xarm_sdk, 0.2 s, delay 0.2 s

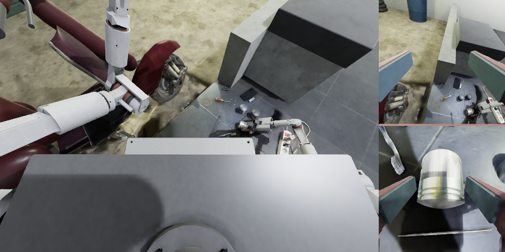R 487 -410 32, 24 65 -72, 94 -34 0, 70. L 721 -57 766, 70 -57 -44, -55 -82 18, 78. Base. Camera 117 1 947, 37 0 -93, 0 -100 0
right.set_servo_cartesian([486.9, -409.9, 32.2, -180.0, -43.7, 70.0])
right.set_gripper_position(761)
left.set_servo_cartesian([721.4, -56.8, 765.9, 157.8, -61.7, -14.2])
left.set_gripper_position(850)
base.move(0.0, 0.0, 0.0)

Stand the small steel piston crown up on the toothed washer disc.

right.set_servo_cartesian([488.5, -410.7, 31.9, -180.0, -44.8, 69.5])
right.set_gripper_position(197)
left.set_servo_cartesian([721.4, -57.0, 765.9, 157.9, -61.6, -14.3])
